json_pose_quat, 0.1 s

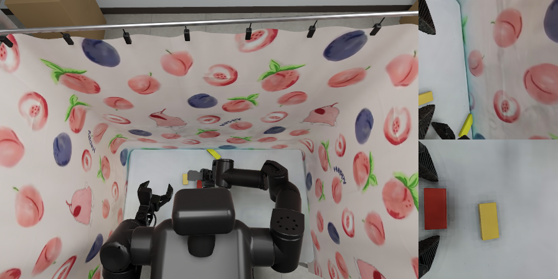R 291 47 9, 1 37 -93, 100 -3 -1, 79. L 269 225 222, 80 -12 -59, -15 -99 1, 95. Camera 37 -31 1448, 34 2 -94, 0 -100 -2
{"right": {"position": [0.291, 0.047, 0.009], "rotation": [0.135, -0.705, -0.683, -0.135], "gripper": 0.079}, "left": {"position": [0.269, 0.225, 0.222], "rotation": [0.038, 0.888, -0.063, 0.453], "gripper": 0.095}}

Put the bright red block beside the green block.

{"right": {"position": [0.290, 0.046, 0.008], "gripper": 0.049}}
